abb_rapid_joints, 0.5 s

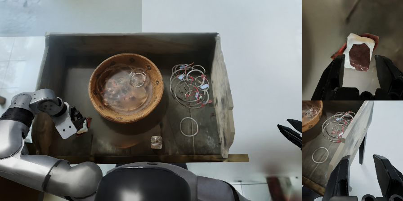R joints 35 -67 -80 -2 37 51 86, 170 -347 229, 72 41 -56, 46 -89 -6, 29. L joints -79 92 -97 21 -4 -68 -64, 174 275 44, -24 -15 -96, -56 83 1, 38. Camera 74 -1 665, 32 2 -95, 5 -100 0
T_ROB_R: MoveAbsJ [35.1,-67.4,-79.6,-2.4,36.9,51.5,85.6], vmax, fine, tool0;
T_ROB_R: g_MoveTo 29.0;
T_ROB_L: MoveAbsJ [-78.6,91.9,-97.2,21.0,-3.9,-68.0,-64.3], vmax, fine, tool0;
T_ROB_L: g_MoveTo 37.5;

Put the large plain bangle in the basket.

T_ROB_R: MoveAbsJ [41.5,-66.6,-80.9,-25.6,45.3,58.3,76.8], vmax, fine, tool0;
T_ROB_R: g_MoveTo 28.0;
T_ROB_L: MoveAbsJ [-89.2,88.7,-103.3,24.4,-26.0,-67.5,-91.5], vmax, fine, tool0;
T_ROB_L: g_MoveTo 38.7;
